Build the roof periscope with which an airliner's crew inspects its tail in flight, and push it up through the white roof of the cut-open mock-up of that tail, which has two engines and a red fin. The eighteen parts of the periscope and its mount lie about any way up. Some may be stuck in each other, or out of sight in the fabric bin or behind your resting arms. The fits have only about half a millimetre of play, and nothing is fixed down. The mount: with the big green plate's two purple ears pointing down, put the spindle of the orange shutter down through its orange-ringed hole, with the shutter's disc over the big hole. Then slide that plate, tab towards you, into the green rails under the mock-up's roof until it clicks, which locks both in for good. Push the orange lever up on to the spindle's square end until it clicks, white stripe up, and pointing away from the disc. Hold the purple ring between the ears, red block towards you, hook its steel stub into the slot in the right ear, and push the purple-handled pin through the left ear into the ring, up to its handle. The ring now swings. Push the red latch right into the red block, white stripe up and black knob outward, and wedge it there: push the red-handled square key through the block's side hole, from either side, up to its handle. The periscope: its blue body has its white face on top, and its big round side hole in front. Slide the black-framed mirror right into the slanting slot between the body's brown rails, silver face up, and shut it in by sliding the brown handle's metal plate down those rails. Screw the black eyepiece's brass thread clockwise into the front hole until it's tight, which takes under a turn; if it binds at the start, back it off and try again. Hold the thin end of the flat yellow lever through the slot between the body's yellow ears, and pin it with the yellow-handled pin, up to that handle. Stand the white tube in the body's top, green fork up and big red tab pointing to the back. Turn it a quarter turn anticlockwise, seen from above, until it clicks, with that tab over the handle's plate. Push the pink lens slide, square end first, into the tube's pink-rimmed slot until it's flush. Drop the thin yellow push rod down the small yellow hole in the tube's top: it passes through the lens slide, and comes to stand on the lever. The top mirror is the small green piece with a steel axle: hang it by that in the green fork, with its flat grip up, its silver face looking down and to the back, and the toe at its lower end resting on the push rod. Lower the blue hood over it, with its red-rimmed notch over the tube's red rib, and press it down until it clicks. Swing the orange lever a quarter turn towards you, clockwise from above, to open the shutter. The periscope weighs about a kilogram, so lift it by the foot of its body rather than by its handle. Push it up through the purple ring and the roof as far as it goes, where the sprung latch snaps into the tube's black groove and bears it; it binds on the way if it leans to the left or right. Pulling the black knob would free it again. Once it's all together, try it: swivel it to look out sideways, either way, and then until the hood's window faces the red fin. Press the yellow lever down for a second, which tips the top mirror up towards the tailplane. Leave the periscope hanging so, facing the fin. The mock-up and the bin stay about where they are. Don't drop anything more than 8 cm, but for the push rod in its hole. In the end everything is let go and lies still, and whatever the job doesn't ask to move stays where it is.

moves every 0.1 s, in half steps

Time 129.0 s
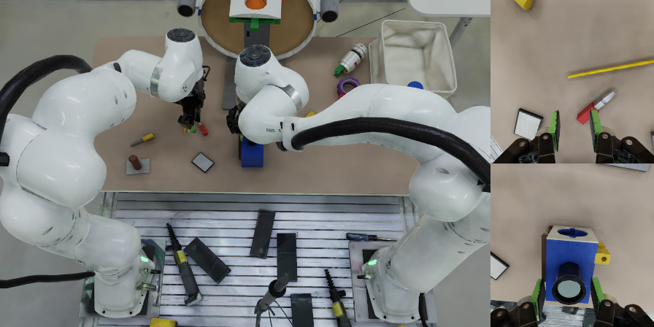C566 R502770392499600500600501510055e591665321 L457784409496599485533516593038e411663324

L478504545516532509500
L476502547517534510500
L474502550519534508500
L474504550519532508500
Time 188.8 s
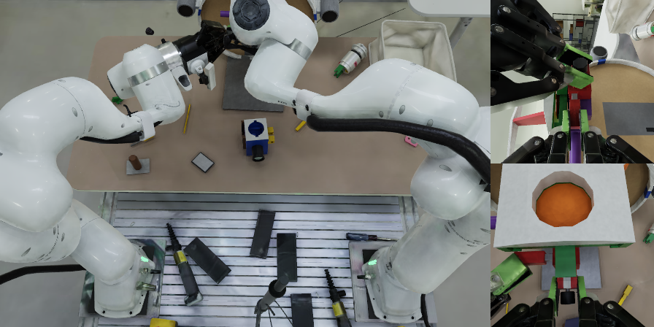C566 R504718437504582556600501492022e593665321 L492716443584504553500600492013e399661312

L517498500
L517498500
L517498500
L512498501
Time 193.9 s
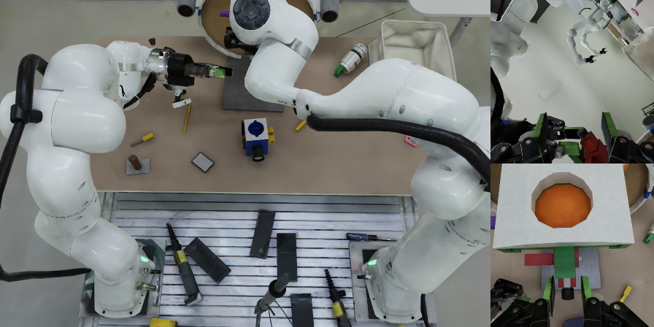C566 R505718437504582556600501492033e593665321 L488735421595487472529572563065e413670347

L499532470537520497500
L499534467535518496500
L498536469535518496500
L499534467536518494500
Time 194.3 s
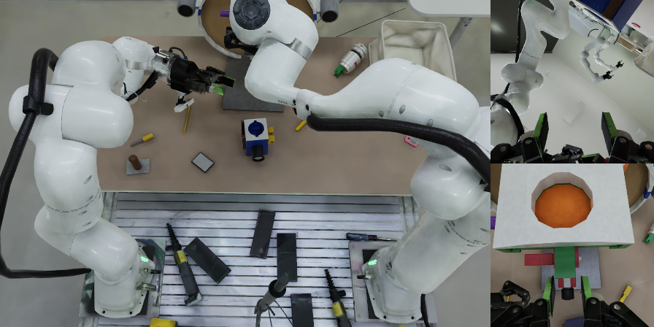C566 R505718437504582556600501492033e593665321 L488743414589495455541551576065e416673352

L498528469536520494500
L496530470535520493500
L494530471533520492500
L494528471534520490500
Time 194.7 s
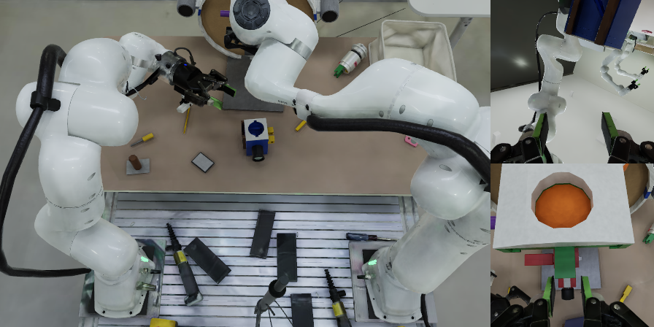C566 R505718437504582556600501492033e593665321 L487749407582503443554528579065e418675354

L491526471534520490500
L491524471533520489500
L490524473533522489500
L489524475533522489500
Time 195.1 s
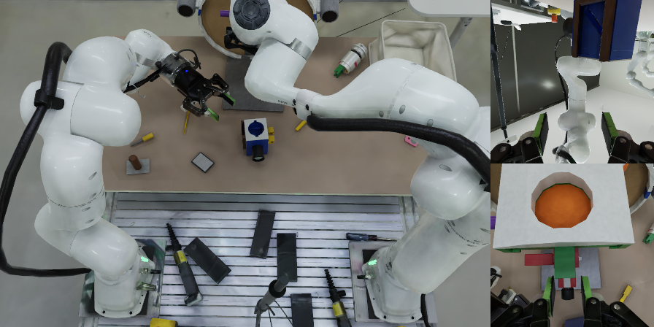C566 R505718437504582556600501492033e593665321 L485754401573512433567505574065e419676355

L489520475531522488500
L493512485517512493500
L495510487515512493500
L492510487519512491500
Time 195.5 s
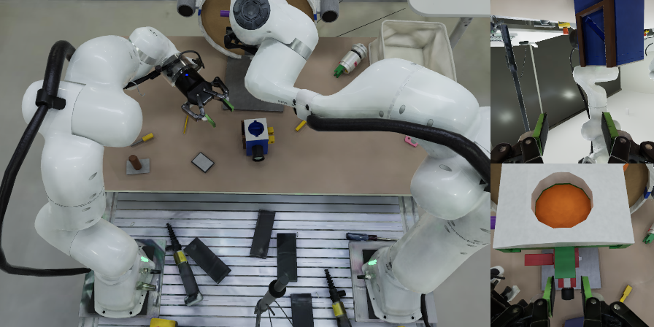C566 R505718437504582556600501492033e593665321 L483756398567517428574492567065e419676355

L492512484520514492500
L496506492511508495500
L496506492511508495500
L494506491512510494500
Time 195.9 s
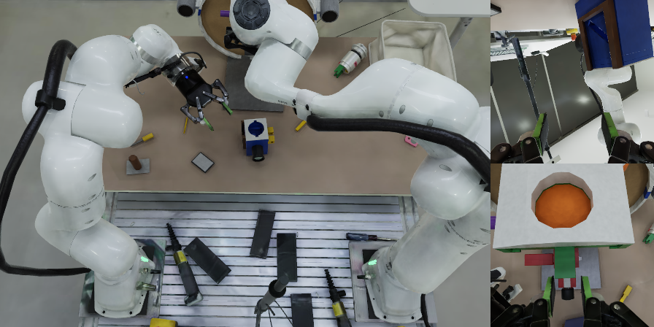C566 R505718437504582556600501492033e593665321 L482758396562523425579481559065e420675354

L494508488515510493500
L494506488515510493500
L495506489511508495500
L499502494504504498500
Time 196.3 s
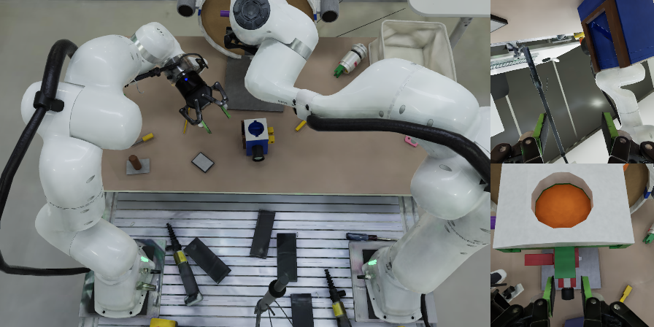C566 R505718437504582556600501492033e593665321 L480759394558526423581474552065e420675353

hold
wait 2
L494508491513510492500
L488514482525520486500
L485516477529526486500
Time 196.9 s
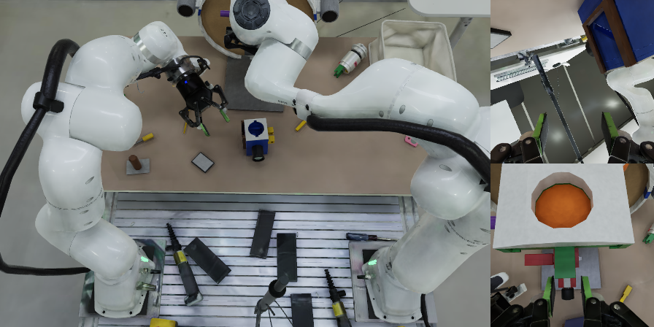C566 R505718437504582556600501492033e593665321 L479761392552532421584463540065e420674352

L486512478528524485500
L487514481528524485500
L487516481528526485500
L487514484526528487500
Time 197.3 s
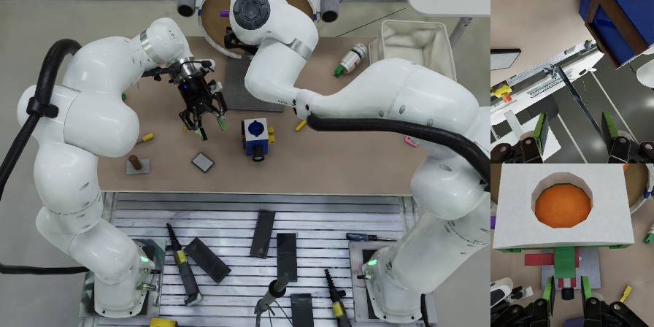C566 R505718437504582556600501492033e593665321 L476764388541543419584448515065e420672348

L489514485525526486500
L490514486523526485500
L490512486523528485500
L492510487523530485500
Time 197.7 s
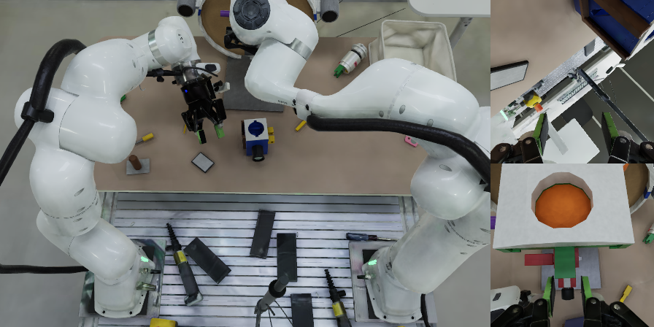C566 R505718437504582556600501492033e593665321 L474767385530553421578438488065e419670345

L493510490523528485500
L493512493522528486500
L495512494522530486500
L496510495520532485500
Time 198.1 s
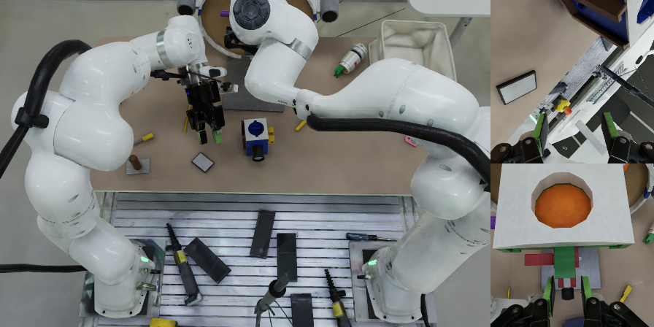C566 R505718437504582556600501492033e593665321 L473769384519563424565434462065e419669341

L496510495520532485500
L493510495519532487500
L496510495520532490500
R508492471 L498510496519528491500
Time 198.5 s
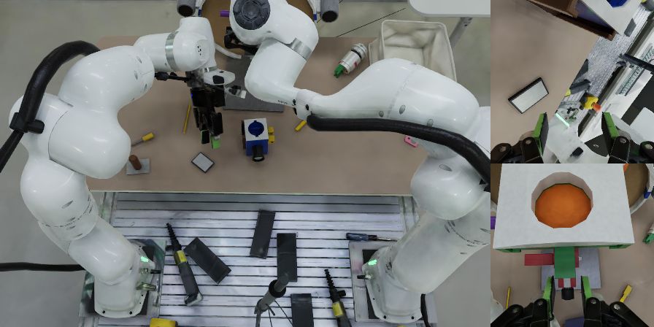C566 R505718436504582556600501492033e594665320 L473771384508572431547436439065e419667338

R517482446 L498510496516524492500
R523476433 L495508494513520492500
R531470446 L496508495515522493500
R536468459 L496508495515526493500
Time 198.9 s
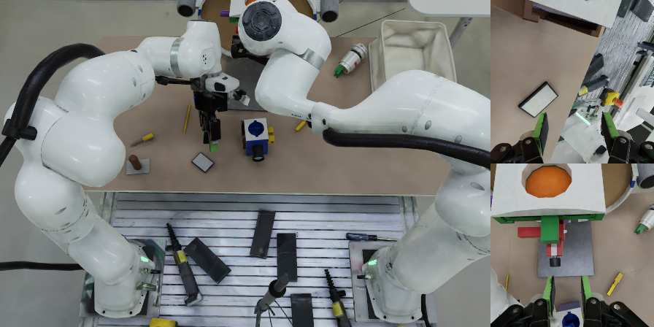C566 R509712425504583556600501492033e601663313 L472773383501578438532441426065e418666334

R534468466 L496506495513522495500
R537464497 L496508495513520495500
R537466531 L495510497515524493500
R535468544 L497508493513522495500
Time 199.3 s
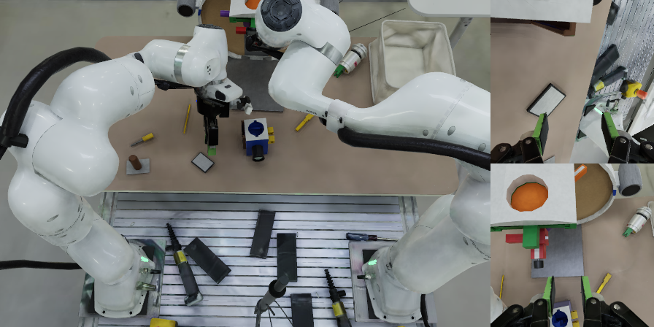C566 R518705426504582557600501492033e605662310 L472775382495584446517448416065e416665330

R526474546 L497510493514520498500
R518480550 L495510494514522498500
R519482560 L497508493512520496500
R508490537 L498504496508512496500
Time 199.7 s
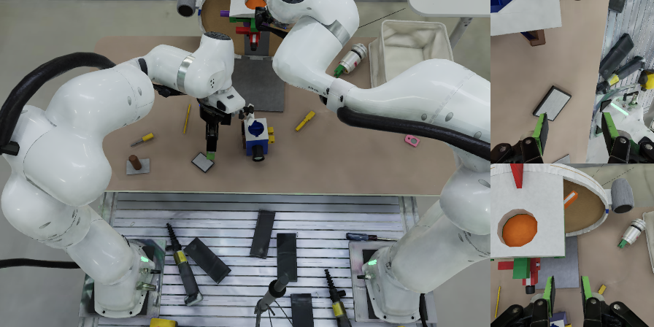C566 R522701436504582557600501492033e604662313 L471776381490589455503455411065e414663326

R499496509 L494508498512518496500
L495512494520528497500
L496514488522534496500
L494514488522534496500
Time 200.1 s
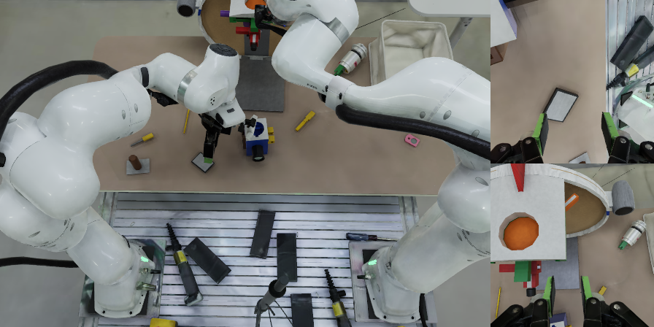C566 R522700436504582557600501492033e603662314 L471779380484594470483467407065e411662320

L492514494522532496500
L494514491522532496500
L495516489522532496500
L494516491522532496500
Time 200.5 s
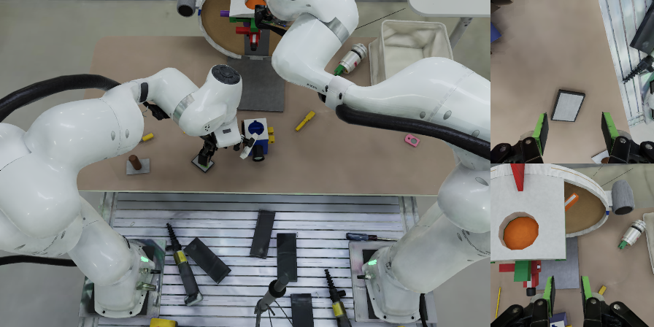C566 R522700436504582556600501492033e603662314 L470781379482597487463481409065e406661314

L494514491521532498500
L494512491521530498500
L496508495514520498500
L496510495514520498500
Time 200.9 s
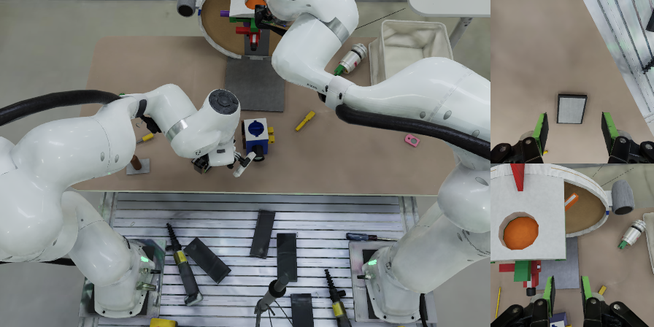C566 R522700436504582556600501492033e603662314 L469784378483598505443494418065e400661307

L495510497516524499500
L497510493514520498500
L495504494507508497500
hold
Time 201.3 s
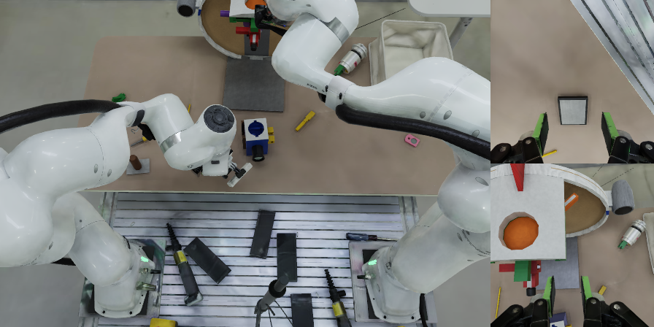C566 R522700436504582556600501492033e603662314 L469785377485598514435501424065e398662304

hold
hold
hold
R495526487491512509540
R489550470483524520540
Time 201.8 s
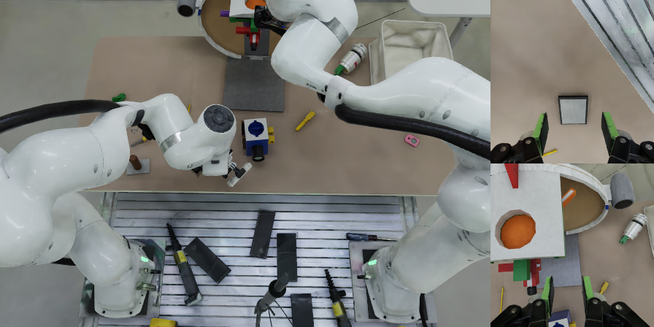C566 R521703435504585553599505485040e603662314 L469785377485598514435501424065e398662304

R485564462481526523540
R486558465484524523540
R489552463482526522534
R489548463482528522525
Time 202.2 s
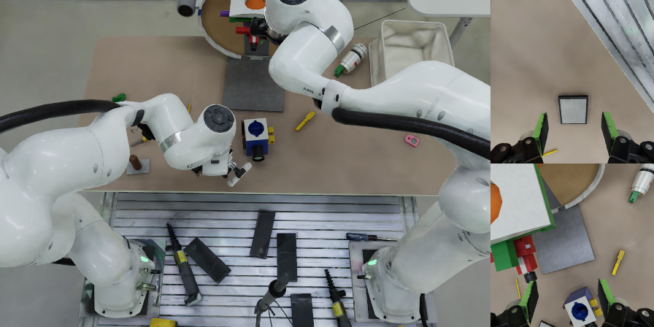C566 R518715427499591541592517464075e603662314 L469785377485598514435501424065e398662304

R489540463482528522516
R491538461482528519507
R492534463482530519500
R494532464483530517500
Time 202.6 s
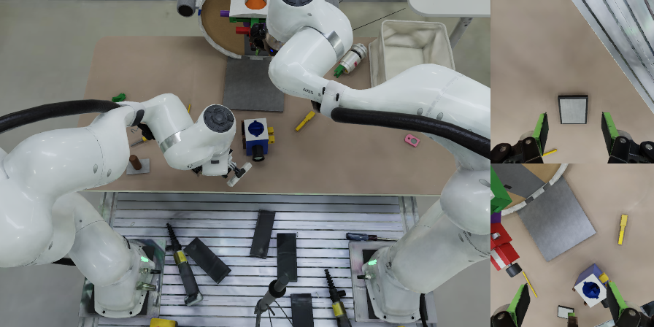C566 R516723420494595529579522442087e604662313 L469785377485598514435501424065e397662304

R494528464483530517500
R496526465482532514500
R493532465482532514500
R492538467482532514500
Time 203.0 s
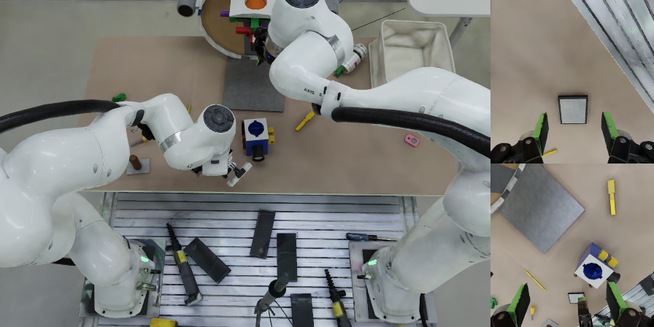C566 R515729413490598518560521423087e605662312 L469785377485598514435501424065e397662304

R488548465482532514500
R488554465484532513500
R486562468485530511500
R484564471486528510500
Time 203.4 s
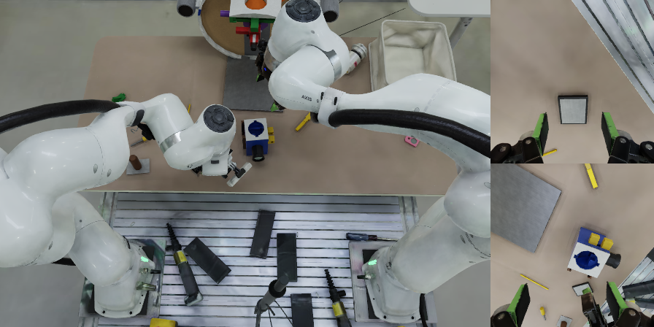C566 R513741406485598509539514409087e605662312 L469785377485598514435501424065e397662304

R490546480490520507500
R487548484491520506500
R487552481488522506500
R485560480488520506500
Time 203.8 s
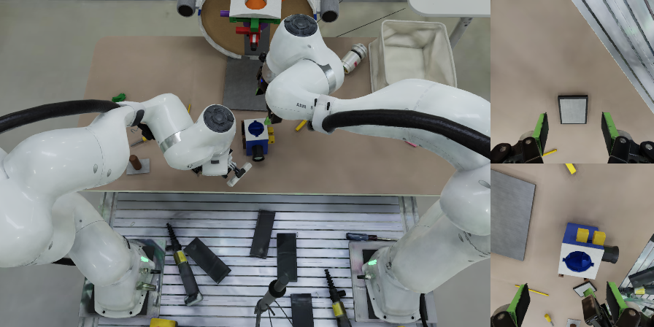C566 R510752402483598503524507403087e603662313 L469785377485598514435501424065e397662304

R490536490494512505500
R494524491496510502500
R494524488495512504500
R492530487495510504500
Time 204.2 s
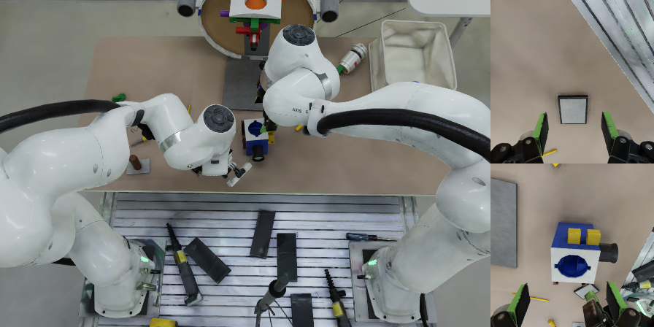C566 R509758400481598501515504401087e602663315 L469785377485598514435501424065e397662304

R493526493496508502500
R495518494496506502500
R493514495498506503500
R496514495498506503500
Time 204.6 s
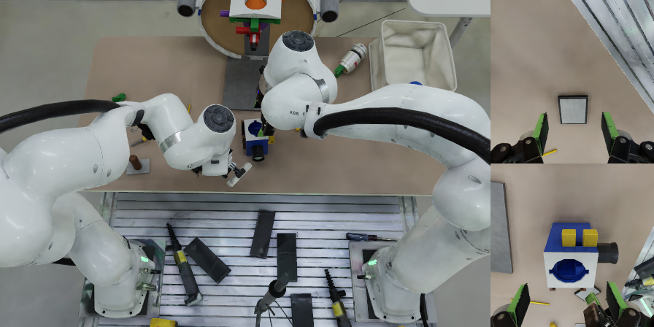C566 R508762399480598499511501401087e601663315 L469785377485598514435501424065e397662304

R498514496499506502500
R496514495496504502500
R495512497499504502500
R497506498
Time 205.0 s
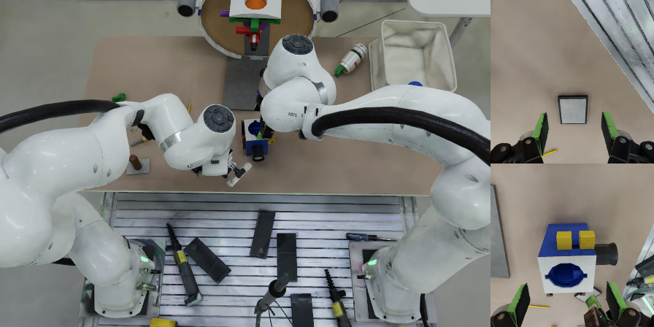C566 R507764398479598498508500400087e600663316 L469785377485598514435501424065e397662304

hold
hold
hold
hold
hold
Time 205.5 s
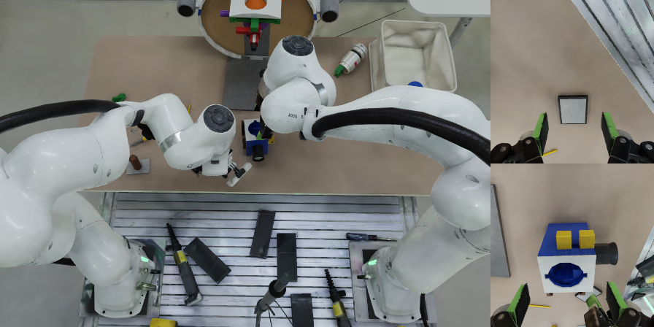C566 R507764398479598499508500400087e600663316 L469785377485598514435501424065e397662304

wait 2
R497514500 L500516503
R496526499 L499528504
R493532500 L500536507
R494518501 L500520507
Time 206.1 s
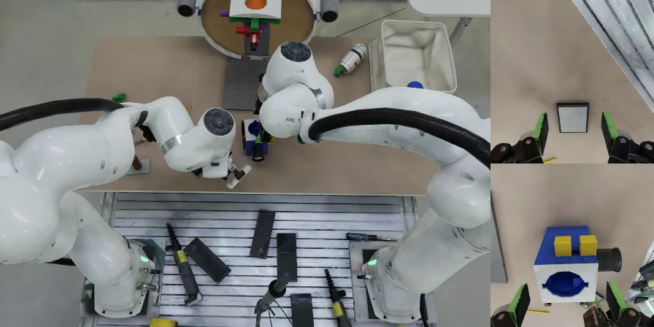C566 R507769398479598499507501400087e599663317 L468789377485598514435501424065e400661306

R494508501 L501512506
R496508499 L499512504
R496514499497500500500 L499518504
R496512499 L501516506
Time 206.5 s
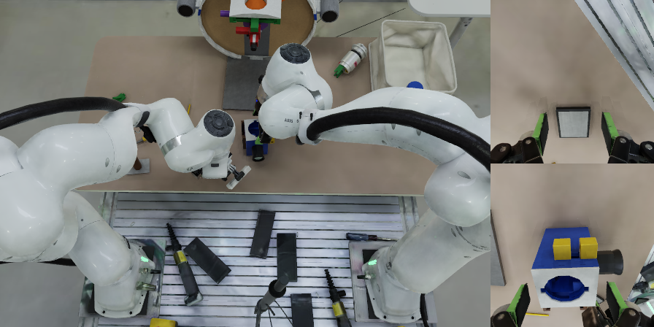C566 R507770398479598499507500400087e598663317 L468792378485598514435501424065e401661308

R494510501 L501514506
R494510501 L499514504
R493514500 L499516504
R493510500 L499510504
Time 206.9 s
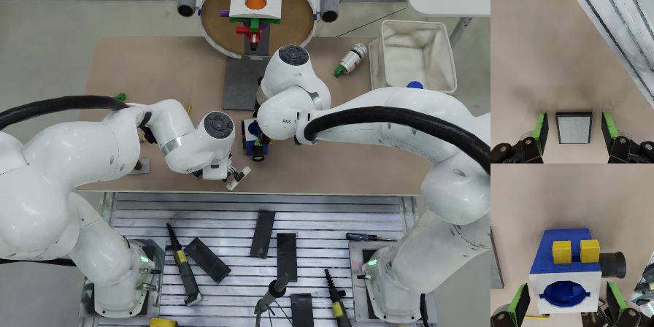C566 R506773398479598498507500400087e597664318 L468794378485598514435501424065e403661309

R496502499 L500504503
hold
hold
hold
R497500500499498502460 L500500503500500500460
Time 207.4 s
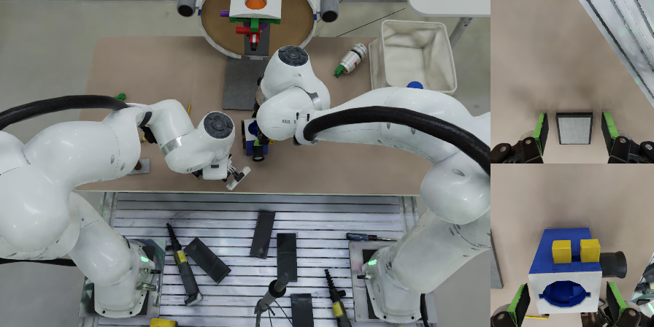C566 R506773398479598498507500400086e597664319 L468795379485598514435501424063e403661309

R497500500499498502460 L500500503500500500460
R500500500499500502460 L502500501500500500460
R500502500500500500460 L502500501500500500460
R498502499500500500460 L500502500500500500460
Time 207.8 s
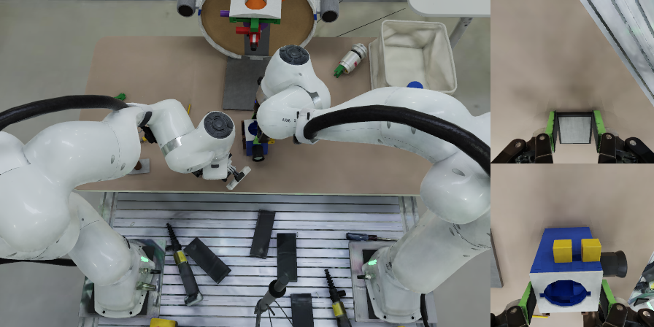C566 R506773398479598498508500400072e597664319 L468795379485598514435501424043e403661309

R500502500500500500460 L500502500500500500460
R500502500500500500460 L500502500500500500460
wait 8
L500476497500506503490
L502452494501512506490
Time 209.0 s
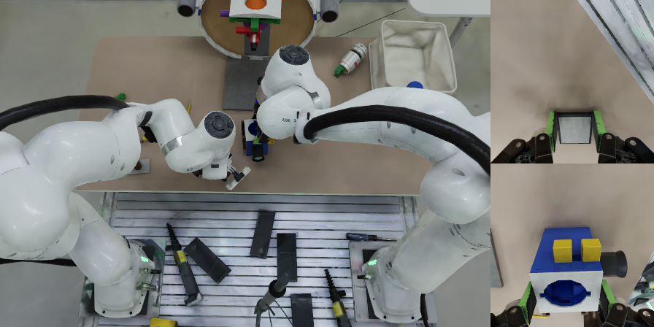C566 R506773398479598498508500400072e597664319 L468793379484598515433500426043e403661309

L502448487503522510490
L502468480505532513490
L501494478504536515490
L502494480504534515490
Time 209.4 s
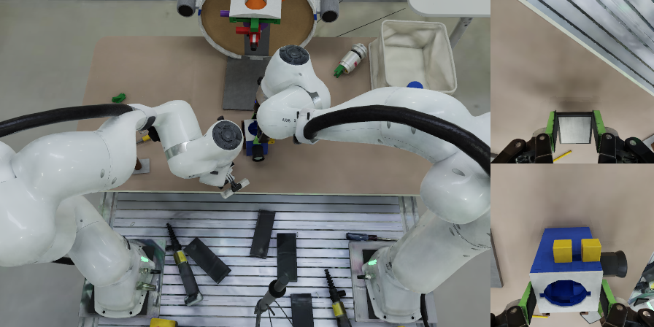C566 R506773398479598498508500400072e597664319 L469788376480596521419496441043e399661305

L502490484505534513490
L502490484507534515490
L500492486507534515490
L501492488507534515490
